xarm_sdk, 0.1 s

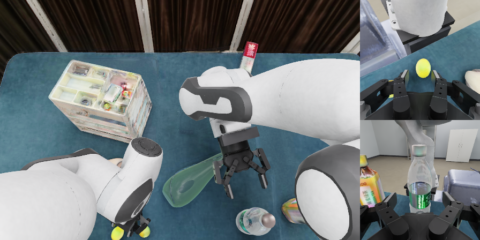R 267 -175 149, -92 -30 -26, -32 95 1, 85. L 167 162 42, -50 27 -82, 47 88 0, 44. Camera 176 -3 860, 37 2 -93, 4 -100 0
right.set_servo_cartesian([267.0, -175.1, 148.6, 178.9, -74.9, -160.5])
right.set_gripper_position(846)
left.set_servo_cartesian([166.8, 162.2, 42.2, -180.0, -34.5, 151.8])
left.set_gripper_position(437)

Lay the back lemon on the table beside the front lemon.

right.set_servo_cartesian([267.1, -175.2, 148.4, 178.9, -75.0, -160.4])
right.set_gripper_position(848)
left.set_servo_cartesian([196.8, 146.4, 111.0, -179.9, -34.2, 151.9])
left.set_gripper_position(441)
